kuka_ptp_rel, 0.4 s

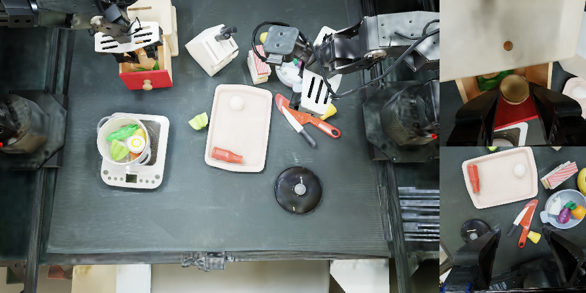R joints -1 -21 28 -5 67 21, 16 -171 210, 9 25 -96, 94 -34 0, 61. L joints 28 -1 36 1 40 -65, 160 159 82, 12 -23 -97, 3 -97 23, 38. Camera -230 -19 806, 22 1 -97, -2 -100 -1

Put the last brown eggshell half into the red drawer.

R: PTP_REL {A1 0.07, A2 0.06, A3 0.02, A4 -0.01, A5 0.02, A6 0.04}
R: GRIP(62.4)
L: PTP_REL {A1 0.05, A2 0.13, A3 0.12, A4 -0.01, A5 -0.27, A6 0.05}
L: GRIP(33.8)
